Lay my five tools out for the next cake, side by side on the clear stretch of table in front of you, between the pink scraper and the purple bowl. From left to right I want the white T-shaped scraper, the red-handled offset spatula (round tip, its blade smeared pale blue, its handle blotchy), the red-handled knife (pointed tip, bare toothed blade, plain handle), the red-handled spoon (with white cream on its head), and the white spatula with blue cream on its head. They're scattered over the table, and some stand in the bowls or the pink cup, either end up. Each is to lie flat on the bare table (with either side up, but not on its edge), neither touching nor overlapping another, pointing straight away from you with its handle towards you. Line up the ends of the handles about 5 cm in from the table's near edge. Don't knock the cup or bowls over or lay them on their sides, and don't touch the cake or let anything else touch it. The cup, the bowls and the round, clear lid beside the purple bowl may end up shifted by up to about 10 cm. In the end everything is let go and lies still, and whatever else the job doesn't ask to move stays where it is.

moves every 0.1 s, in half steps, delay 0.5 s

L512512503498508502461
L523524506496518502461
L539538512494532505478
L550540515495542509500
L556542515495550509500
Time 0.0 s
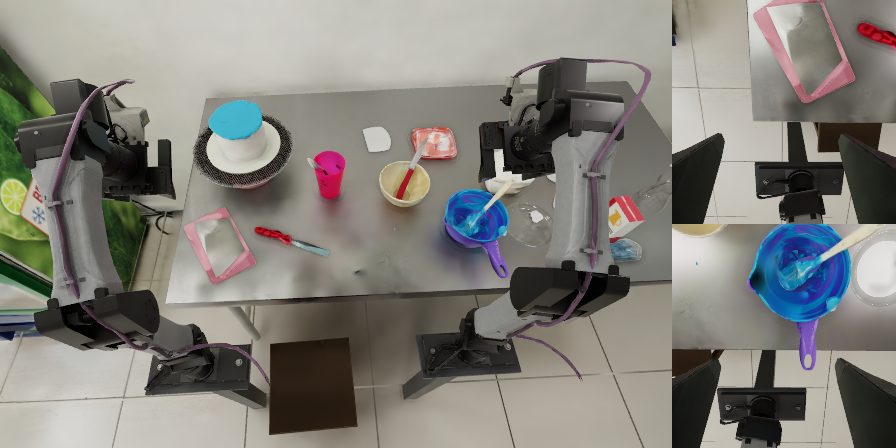C559 R587646371498588547600499506087 L410646357496588547600501507087

L553542513497552508500
L552542513497554508500
L552540513497556506500
L554538515498556504500
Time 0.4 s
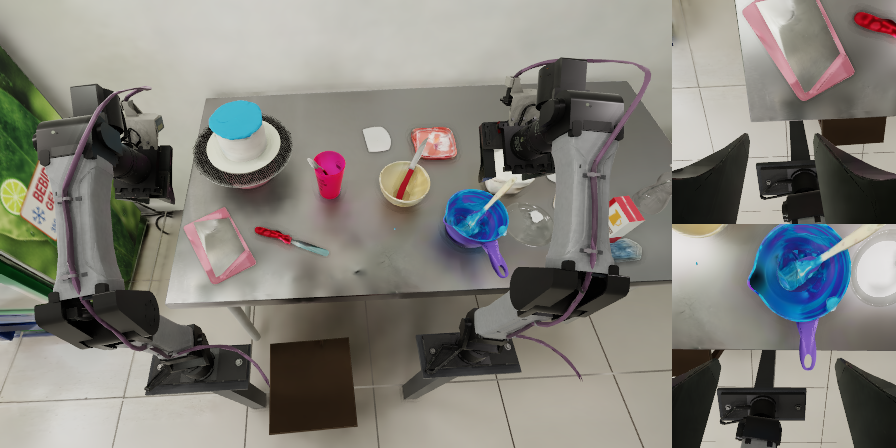C559 R587646371498588547600499506087 L415653359501591542600502494048

L552542517496558504500
L554546517494558503500
L554548517494558503500
L554546517496558500500
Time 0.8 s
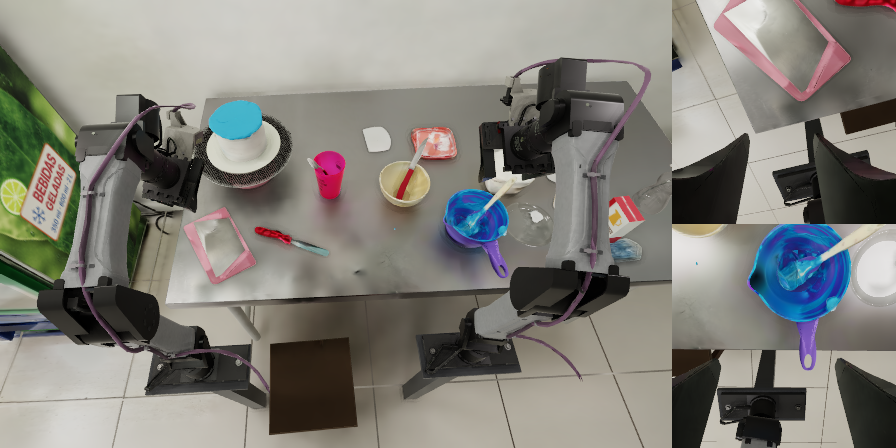C559 R587646371498588547600499506087 L424660361507593537595506468048

L554544515496560500500
L554544515498560498500
L556546517498560498500
L556546515498560498500
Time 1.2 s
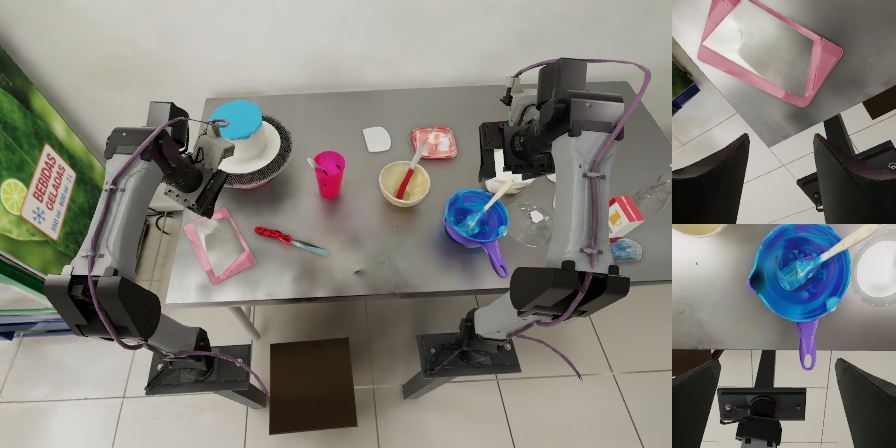C559 R587646371498588547600499506087 L431668363513594531582507443048

L558546514496560496500
L558546514496560496500
L558546516497560494500
L560546514499560494500
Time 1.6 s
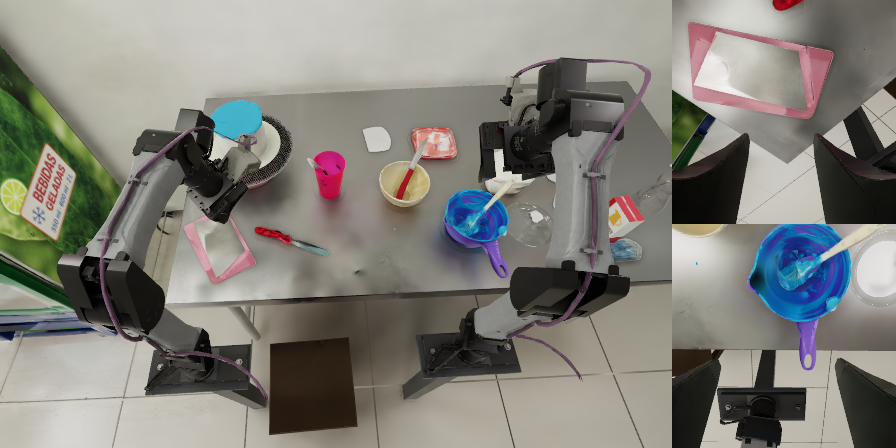C559 R587646371498588547600499506087 L438675366519595523563506422048

L560548514497560492500
L562548514497560492500
L564550516497560492500
L566550518501560490500
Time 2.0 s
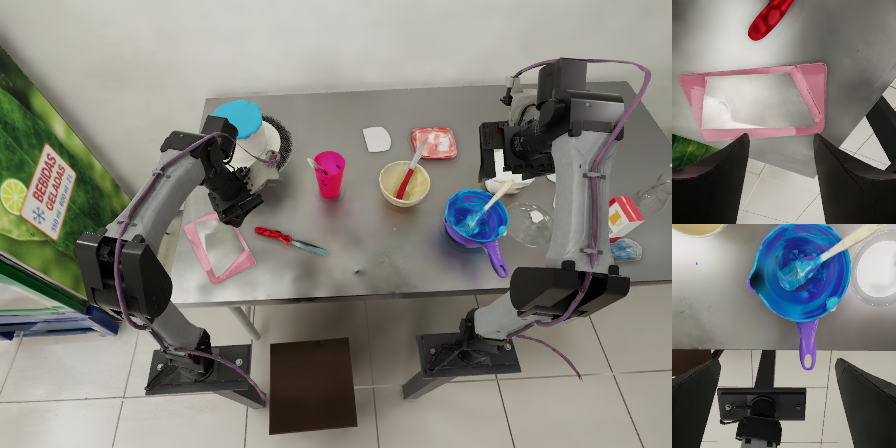C559 R587646371498588547600499506087 L447684368524596513535503406048

L568548519501560488500
L552528515501544488500
L548526515501540488500
L546520522505536487500
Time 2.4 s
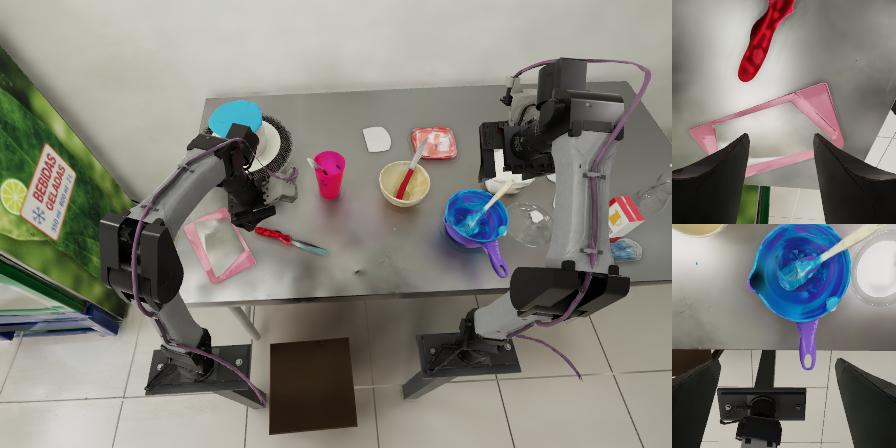C559 R587646371498588547600499506087 L455693370527596501507499400048

L548520523505534487500
L540520522505526487500
L532514521507520487500
L528510517507516487500
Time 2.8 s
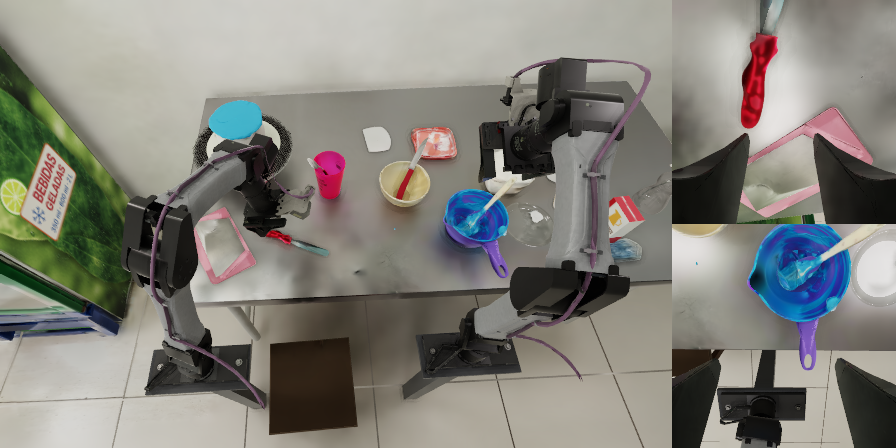C559 R587646371498588547600499506087 L460700370527596493487496401048

L523512510503514490500
L520518502499512492500
L518522500497512492500
L518524496497512492500
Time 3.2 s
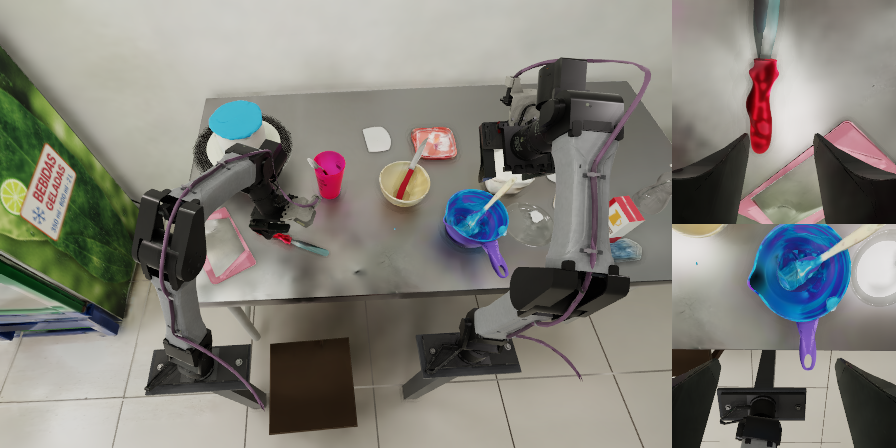C559 R587646371498588547600499506087 L464705372528595490474498404048

L518522496497510492500
L518516494495508492500
L518510496497506492500
L516508496497504494500
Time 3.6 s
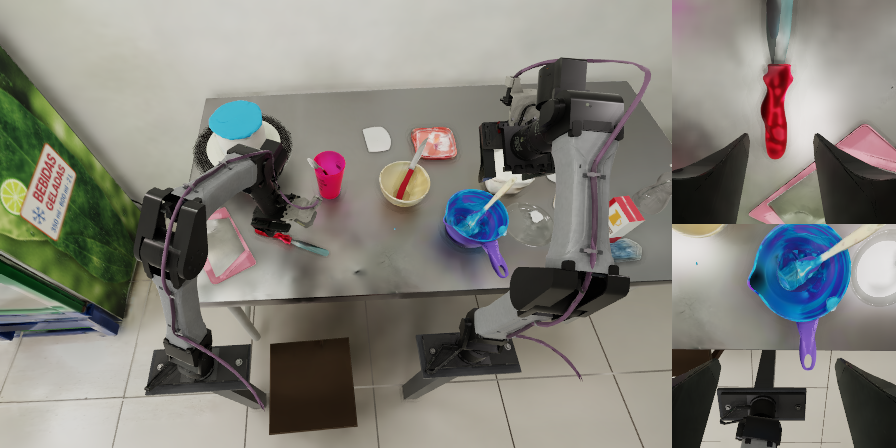C559 R587646371498588547600499506087 L465706374529595491470500405048

L516506496497504494500
L516506494497504494500
L516506494497504494500
L514506497497502494500
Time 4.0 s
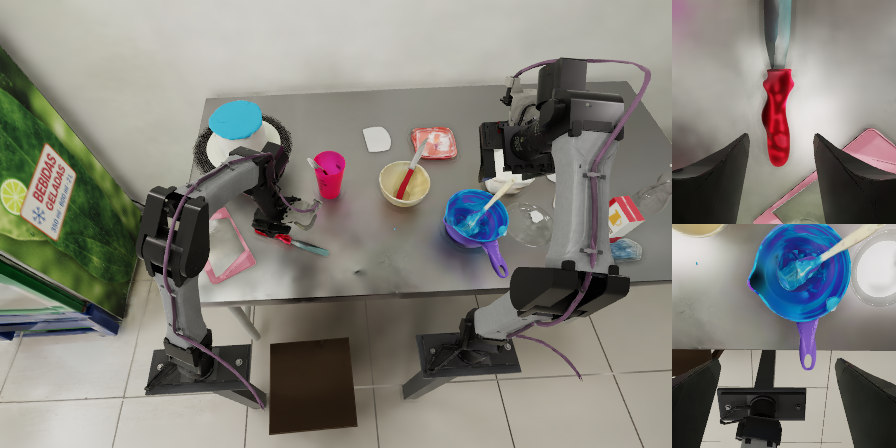C559 R587646371498588547600499506087 L465708374529595490467500406048

L508504497
L504502498
hold
hold
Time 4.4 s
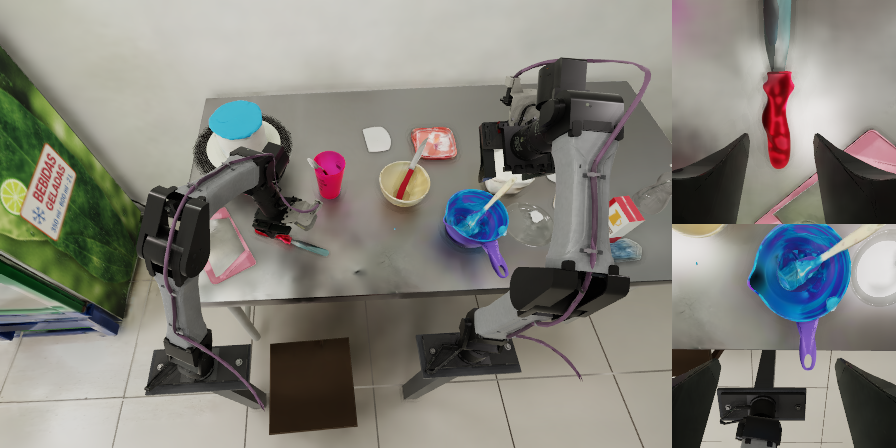C559 R587646371498588547600499506087 L466708373530595489466500406048

hold
hold
L500506502
L500512502
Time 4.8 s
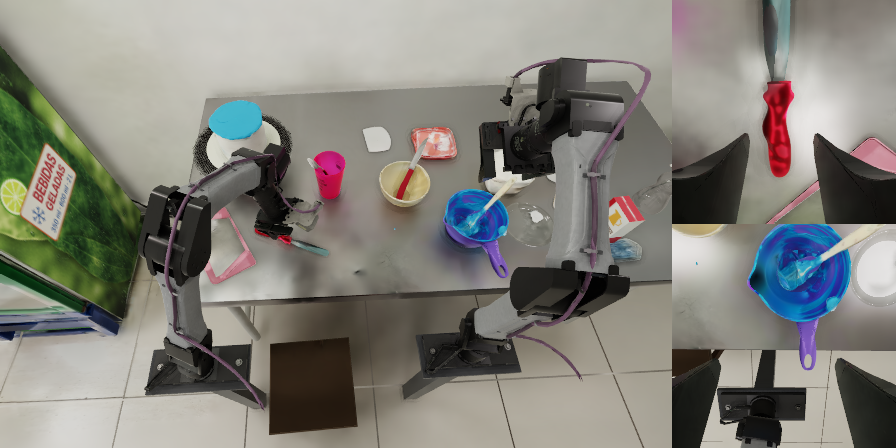C559 R587646371498588547600499506087 L467709373532594488466500406048

L500516502
L500516500
L500516500
L500516500
L502518500
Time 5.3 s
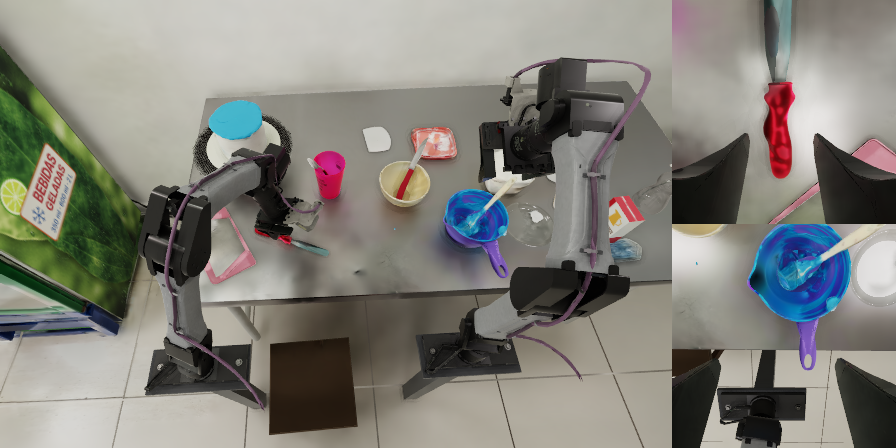C559 R587646371498588547600499506087 L467710373532594489466501406048

L502516500
L500516498
L500516498
L500514498
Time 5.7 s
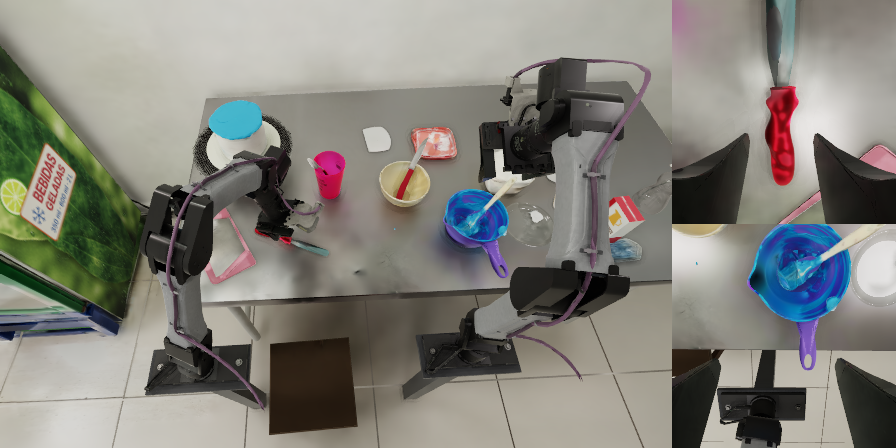C559 R587646371498588547600499506087 L467712374532594489466500406048

L500516498
L500516498
L500516498
L500516498
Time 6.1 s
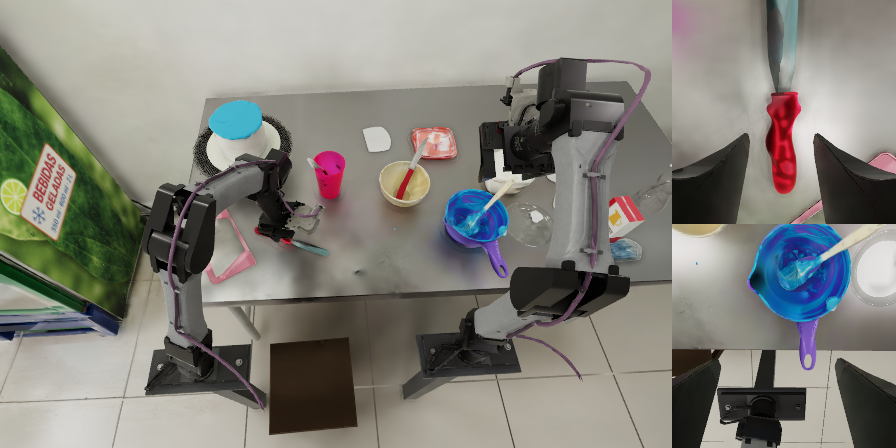C559 R587646371498588547600499506087 L468714374532594489466501406048

L500518498
L500516498
L500514496
L500512498
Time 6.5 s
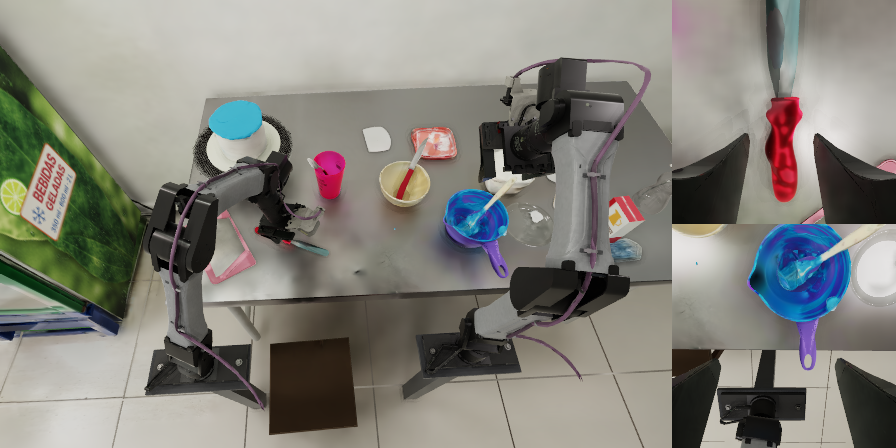C559 R587646371498588547600499506087 L468717374532594489466500406048

L500500500
hold
L500498500
L500496500
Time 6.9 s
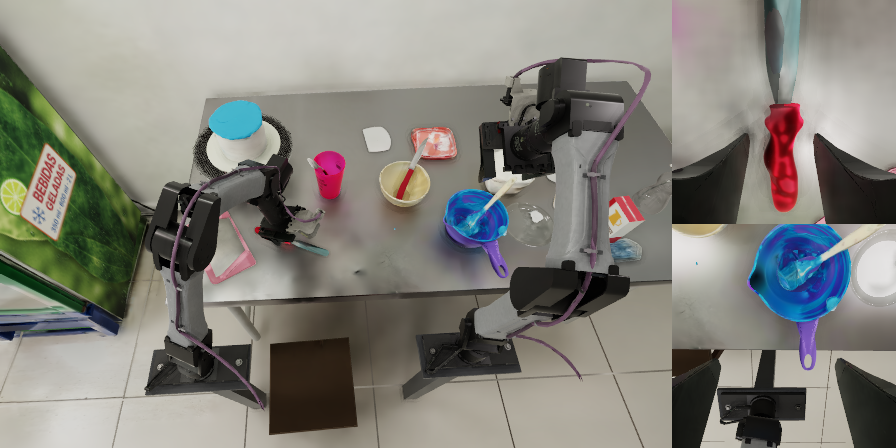C559 R587646371498588547600499506087 L468719374532594489466500406048

L498494500
L498492500
L500490502
L500490504
L500490504502500500460
L500490504502500500460
L500490502502500500469
L500490504502500500474
L500490504502500500474
L500490504502500500474
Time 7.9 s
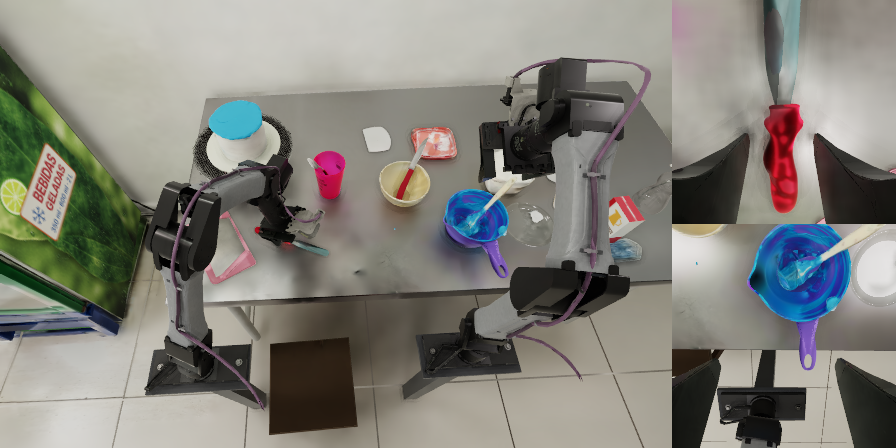C559 R587646371498588547600499506087 L468719374532594489466500406031

L501490506
L501490506
L501490508
L501490508
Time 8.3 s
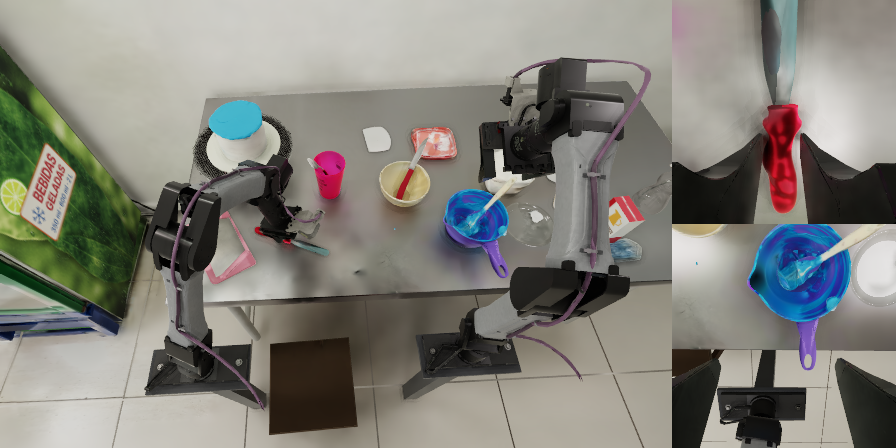C559 R587646371498588547600499506087 L467719373532594488466500406027

L501490508
L501492508
L501492506
L501494506
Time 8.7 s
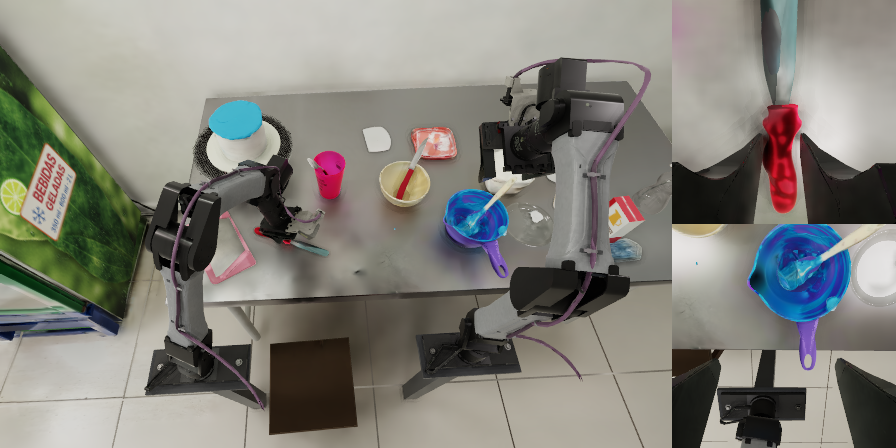C559 R587646371498588547600499506087 L467719373532594487466499406027

L500494504
L500496504
L500496502
L500496502
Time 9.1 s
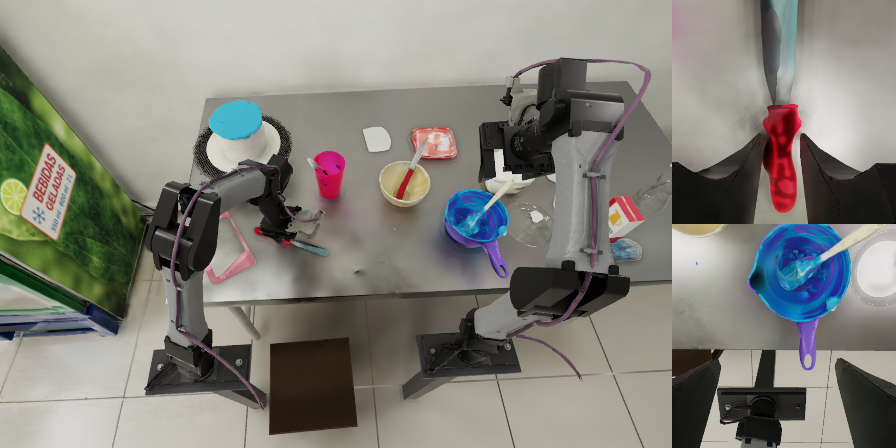C559 R587646371498588547600499506087 L467719374532594488466500406027

hold
hold
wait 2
L498484500502496500490
L498468500502494500490
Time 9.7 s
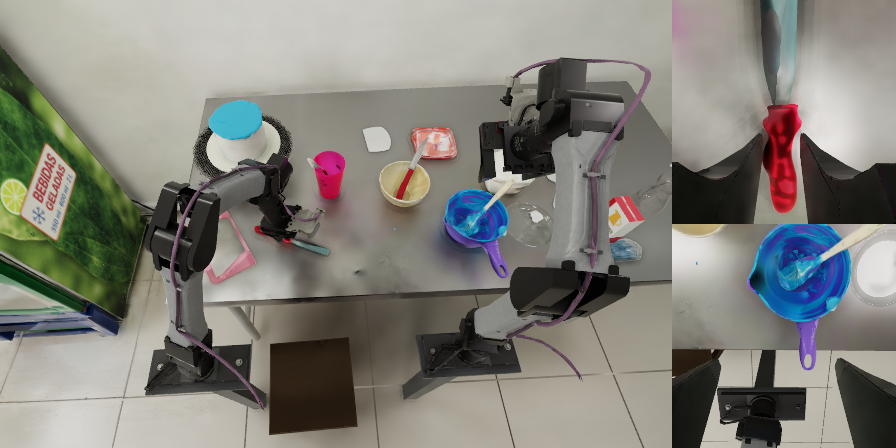C559 R587646371498588547600499506087 L468718374532594489466501406027

L500458500502482504490
L500460504501470508490
L506466499499460512490
L509474493497454514490
L513476491497448514490
L515476490497444512490
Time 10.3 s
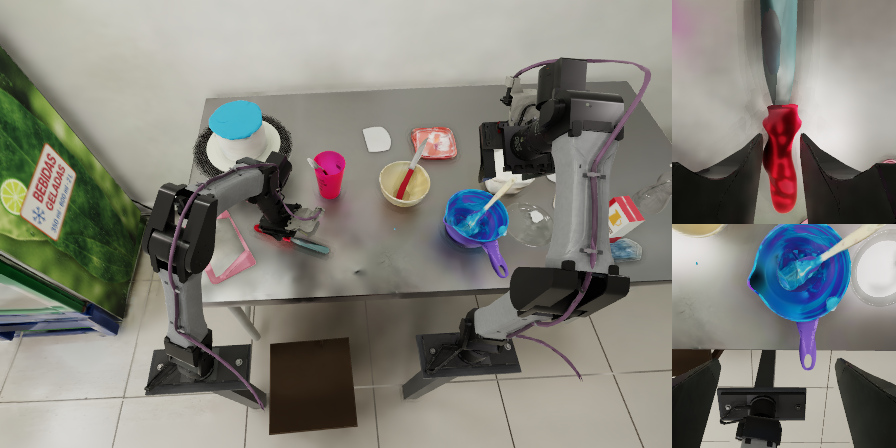C559 R587646371498588547600499506087 L468713374533594492469503405027

L517480490497440512490
L519482488497440510490
L519488486499438510490
L521490488501438508490
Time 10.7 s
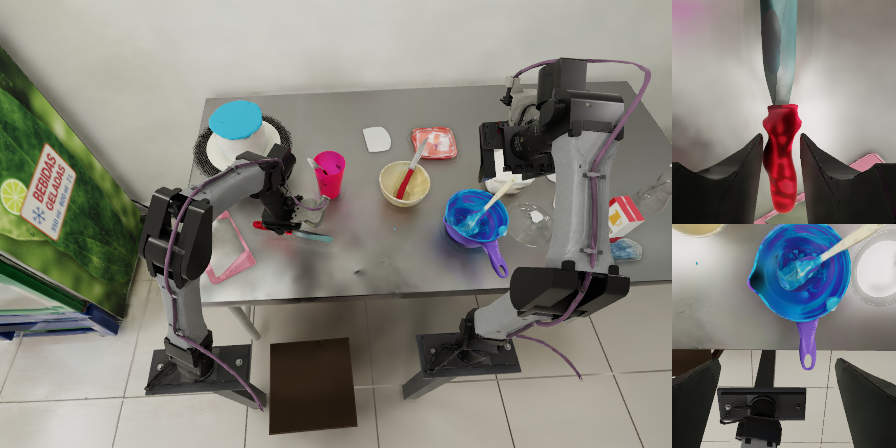C559 R587646371498588547600499506087 L470708374529596498484502401027

L521494490503438508490
L521498488501436506490
L519502486501436506490
L519506486501436506490
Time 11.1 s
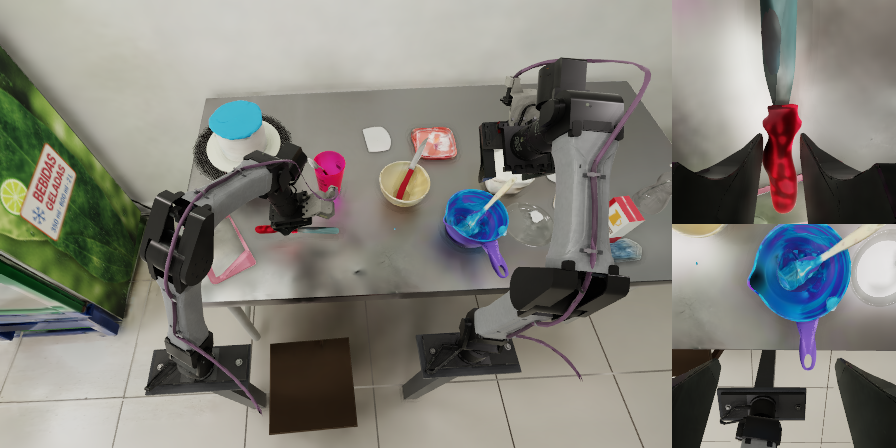C559 R587646371498588547600499506087 L473705372524597503510501401027

L519508486502436504490
L519510486502436504490
L517514484500436504490
L516518482500438504490
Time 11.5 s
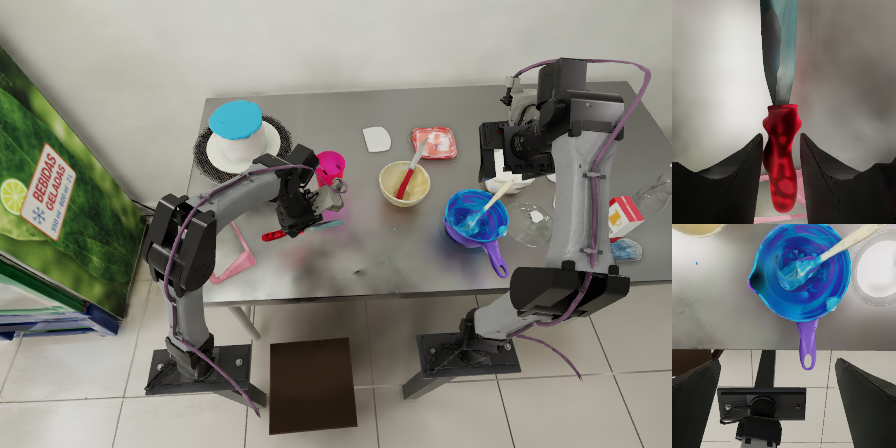C559 R587646371498588547600499506087 L477704370520597511537503407027

L517522486502438504490
L515526487500438504490
L513532487500438504490
L513536491500438504490
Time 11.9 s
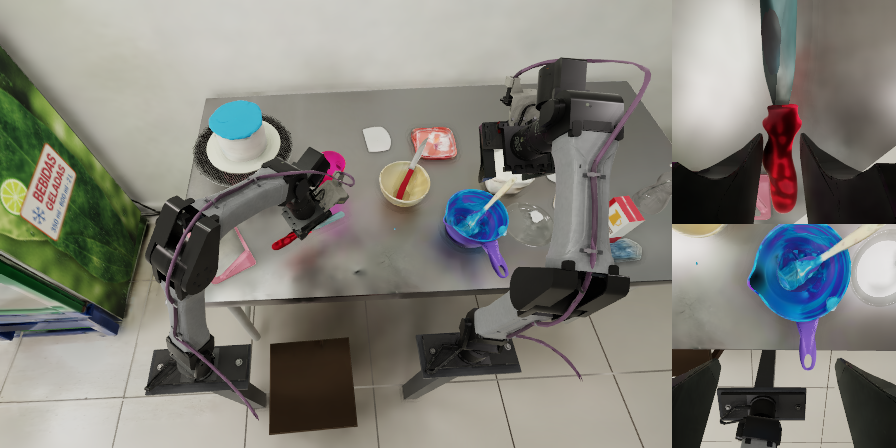C559 R587646371498588547600499506087 L482704369516597517561504420027

L511542493500440504490
L509550493499442506490
L506558495499444506490
L502564498497448506490
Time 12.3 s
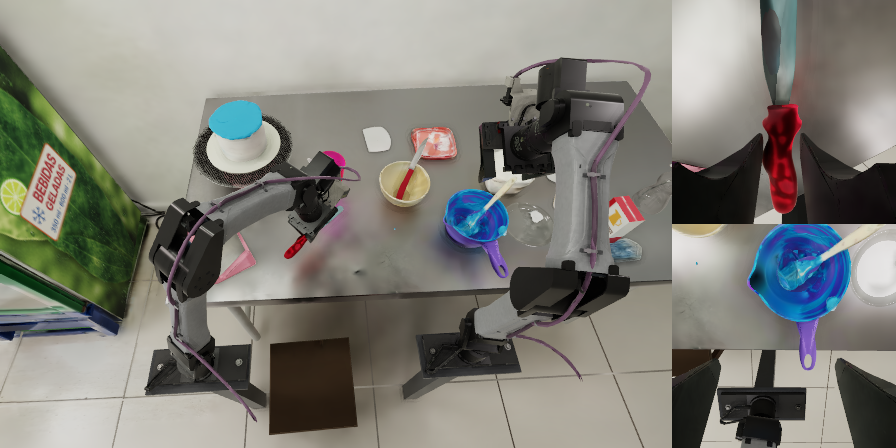C559 R587646371498588547600499506087 L486704367513596523580504440027

L498566498499450506490
L492568497499452508490
L487572493497456508490
L481574490495460511490
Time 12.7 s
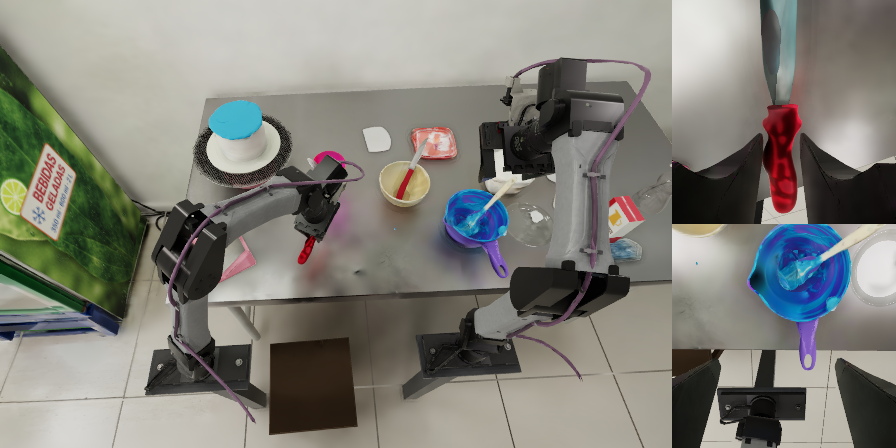C559 R587646371498588547600499506087 L490705367509595529594502465027

L479572488495466511490
L479570488497470510490
L481568488497472510490
L479570488497472510490
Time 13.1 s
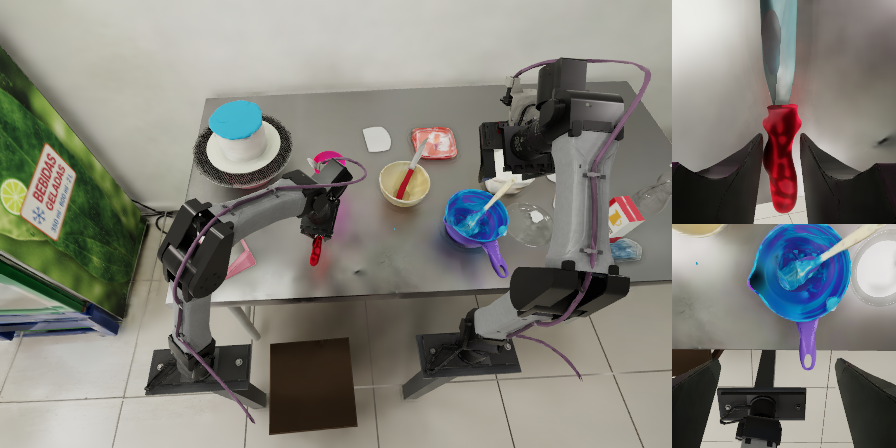C559 R587646371498588547600499506087 L492707368506594533598500482027

L479566488495476511490
L476562484493482513490
L476558484493488513490
L477554486493492515490
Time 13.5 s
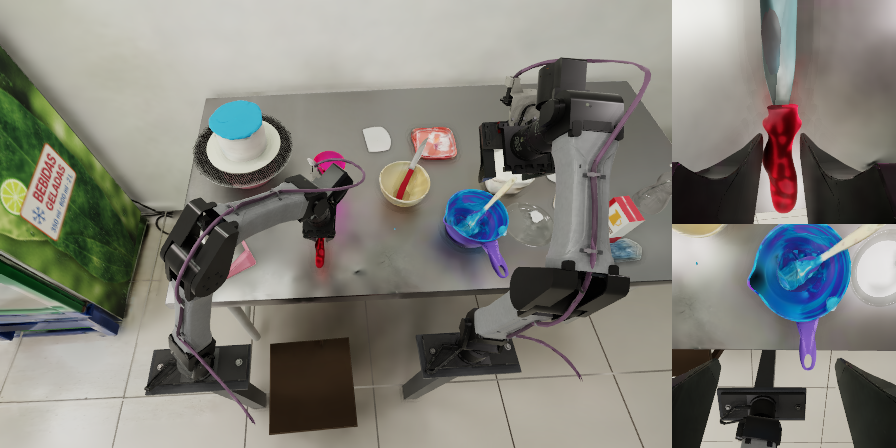C559 R587646371498588547600499506087 L493710369504594535600497498027

L476552484493494515490
L476552484493494515490
L481544486493496513490
L489526493497496506490
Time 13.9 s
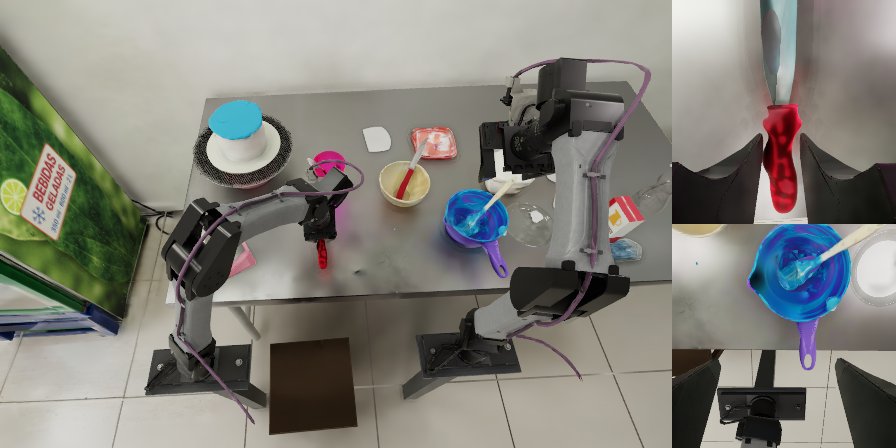C559 R587646371498588547600499506087 L493712369502593536600496504027

L496508498
hold
hold
hold
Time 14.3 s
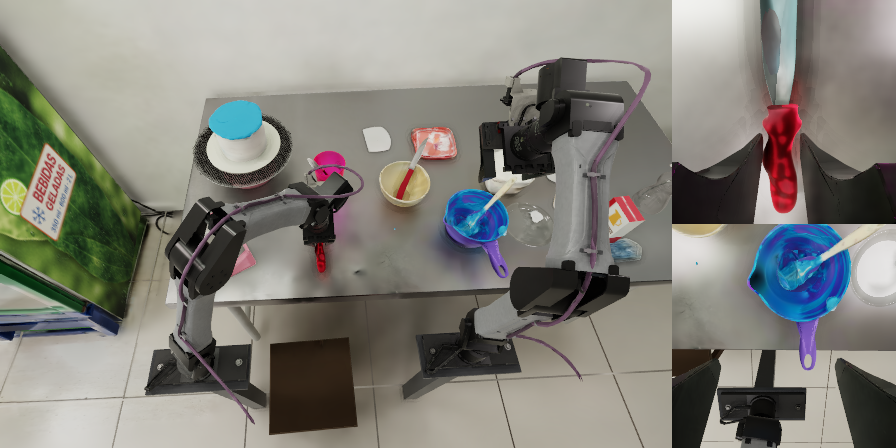C559 R587646371498588547600499506087 L490717367497594533600501506027

hold
R521506512500502500477 L502498500500502500524
R543512524502504500477 L500498500500502500524
R562518538502506500486 L502486500500502500520
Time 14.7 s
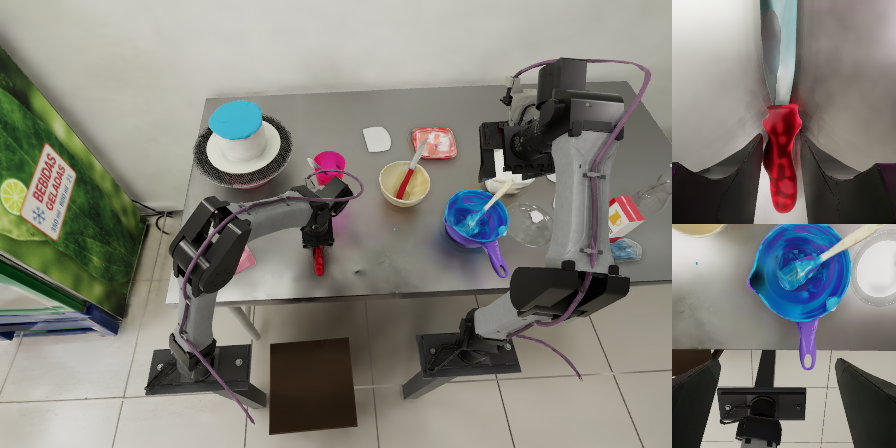C559 R587646371498588547600499506087 L490719367495594533600502507027

R567522546502506502500 L500474502
R569524548502504504500 L502462502
R543512534 L507460509
R544508536506500501500 L513454515505500493500
R550504541510502501500 L514450517507500493500
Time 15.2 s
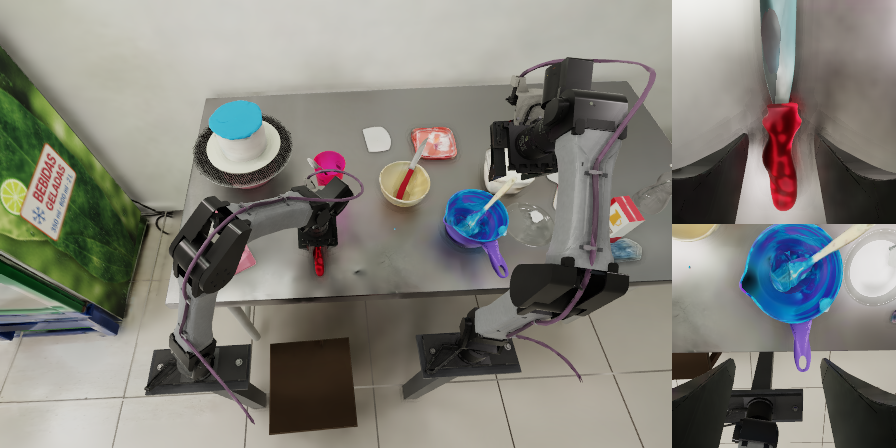C559 R594648374501588547600498501064 L489719367495595532600503507050

R567506550510506501500 L516448517507500493500
R548502538508504501500 L516450519507500493500
R546502540510502501500 L510444517507500491500
R553500545512504501500 L501440514507500493500
